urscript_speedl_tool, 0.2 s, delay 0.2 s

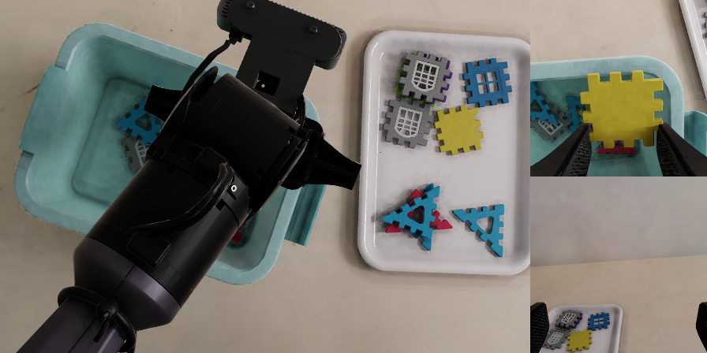R 381 504 -90, -7 12 99, 99 12 6, 100. L 33 573 65, 12 98 14, 93 -6 -36, 44. Camera 729, 7 100 5, 100 -7 0

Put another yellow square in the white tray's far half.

speedl(in_tool([0.000, 0.000, 0.000, 0.00, 0.00, 0.00]), a=5) # right
rq_move(0) # right
speedl(in_tool([0.081, 0.109, 0.044, -0.01, 0.06, -0.09]), a=5) # left
rq_move(159) # left
